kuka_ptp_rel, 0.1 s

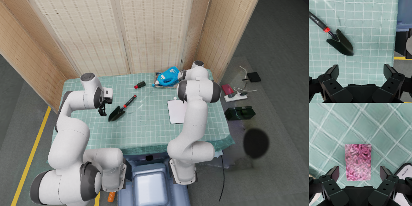R joints -9 35 -8 -108 6 143 -11, 601 -432 35, -2 -1 -100, -82 -57 2, 78. L joints -1 -40 0 -154 1 113 44, 329 248 299, -2 1 -100, -100 1 2, 85. Camera -192 -47 1241, 49 -3 -87, -9 -100 -1

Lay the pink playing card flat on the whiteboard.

R: GRIP(77.6)
